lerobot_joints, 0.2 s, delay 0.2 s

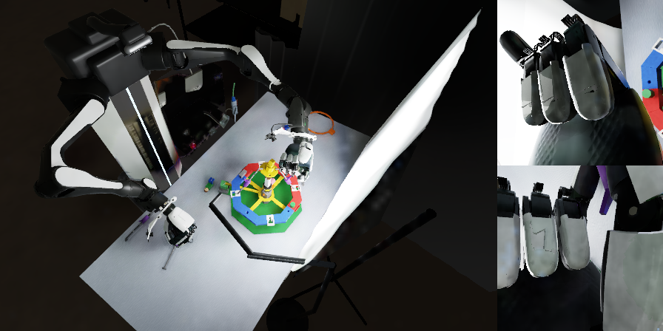R joints -57 -61 45 -116 -59 30, 390 -252 12, 7 -17 -98, -93 -36 0, 15, tips 39 88 66, 40 48 70, 23 74 8, 39 72 -5, 53 72 -17. L joints -2 -77 108 -51 45 -35, 637 104 383, 72 -45 53, 33 -46 -83, 38, tips 30 -104 73, 31 -41 75, 20 -74 9, 32 -73 -5, 47 -73 -20. Camera 792 -290 1024, -36 40 -84, 74 67 0
{"right_j1.pos": -57.0, "right_j2.pos": -61.3, "right_j3.pos": 44.8, "right_j4.pos": -115.5, "right_j5.pos": -58.9, "right_j6.pos": 30.2, "right_grip.pos": 15, "right_thumb_x.pos": 39.3, "right_thumb_y.pos": 87.8, "right_thumb_z.pos": 65.5, "right_index_x.pos": 39.6, "right_index_y.pos": 48.3, "right_index_z.pos": 70.5, "right_middle_x.pos": 23.3, "right_middle_y.pos": 73.7, "right_middle_z.pos": 8.2, "right_ring_x.pos": 38.7, "right_ring_y.pos": 71.9, "right_ring_z.pos": -4.9, "right_little_x.pos": 52.6, "right_little_y.pos": 72.3, "right_little_z.pos": -16.8, "left_j1.pos": -1.9, "left_j2.pos": -77.5, "left_j3.pos": 107.6, "left_j4.pos": -51.2, "left_j5.pos": 45.4, "left_j6.pos": -35.2, "left_grip.pos": 40, "left_thumb_x.pos": 29.6, "left_thumb_y.pos": -104.4, "left_thumb_z.pos": 72.6, "left_index_x.pos": 30.7, "left_index_y.pos": -41.1, "left_index_z.pos": 75.2, "left_middle_x.pos": 19.5, "left_middle_y.pos": -73.8, "left_middle_z.pos": 8.9, "left_ring_x.pos": 32.2, "left_ring_y.pos": -72.9, "left_ring_z.pos": -4.6, "left_little_x.pos": 47.3, "left_little_y.pos": -72.7, "left_little_z.pos": -19.9}

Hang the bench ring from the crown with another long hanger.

{"right_j1.pos": -56.6, "right_j2.pos": -60.9, "right_j3.pos": 44.6, "right_j4.pos": -115.3, "right_j5.pos": -58.6, "right_j6.pos": 30.0, "right_grip.pos": 0, "right_thumb_x.pos": 39.3, "right_thumb_y.pos": 87.9, "right_thumb_z.pos": 65.5, "right_index_x.pos": 39.6, "right_index_y.pos": 48.2, "right_index_z.pos": 70.5, "right_middle_x.pos": 23.3, "right_middle_y.pos": 73.7, "right_middle_z.pos": 8.1, "right_ring_x.pos": 38.7, "right_ring_y.pos": 71.9, "right_ring_z.pos": -4.9, "right_little_x.pos": 52.6, "right_little_y.pos": 72.3, "right_little_z.pos": -16.9, "left_j1.pos": -1.4, "left_j2.pos": -79.7, "left_j3.pos": 110.4, "left_j4.pos": -50.2, "left_j5.pos": 48.6, "left_j6.pos": -39.6, "left_grip.pos": 48, "left_thumb_x.pos": 29.6, "left_thumb_y.pos": -104.3, "left_thumb_z.pos": 72.5, "left_index_x.pos": 30.7, "left_index_y.pos": -41.4, "left_index_z.pos": 75.2, "left_middle_x.pos": 19.5, "left_middle_y.pos": -73.8, "left_middle_z.pos": 8.9, "left_ring_x.pos": 32.1, "left_ring_y.pos": -72.9, "left_ring_z.pos": -4.7, "left_little_x.pos": 47.3, "left_little_y.pos": -72.7, "left_little_z.pos": -19.9}
